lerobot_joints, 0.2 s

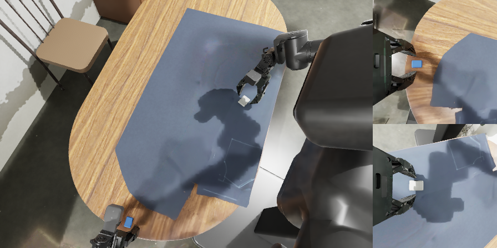R joints 26 -51 7 -94 14 6 51, 224 -377 11, 8 33 -94, 97 -23 0, 61. L joints -11 46 -29 -77 -12 15 -57, 378 338 9, 10 -33 -94, -96 -29 0, 53. Camera 187 222 986, 20 -33 -92, -86 -51 0
{"right_j1.pos": 26.1, "right_j2.pos": -51.4, "right_j3.pos": 6.9, "right_j4.pos": -93.8, "right_j5.pos": 14.0, "right_j6.pos": 5.6, "right_j7.pos": 50.7, "right_grip.pos": 64, "left_j1.pos": -10.5, "left_j2.pos": 46.5, "left_j3.pos": -29.0, "left_j4.pos": -77.0, "left_j5.pos": -11.8, "left_j6.pos": 14.9, "left_j7.pos": -56.6, "left_grip.pos": 56}

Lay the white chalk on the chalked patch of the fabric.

{"right_j1.pos": 25.4, "right_j2.pos": -51.0, "right_j3.pos": 7.5, "right_j4.pos": -92.7, "right_j5.pos": 14.3, "right_j6.pos": 5.1, "right_j7.pos": 50.5, "right_grip.pos": 65, "left_j1.pos": -11.1, "left_j2.pos": 46.0, "left_j3.pos": -29.4, "left_j4.pos": -75.6, "left_j5.pos": -12.1, "left_j6.pos": 14.1, "left_j7.pos": -56.4, "left_grip.pos": 56}
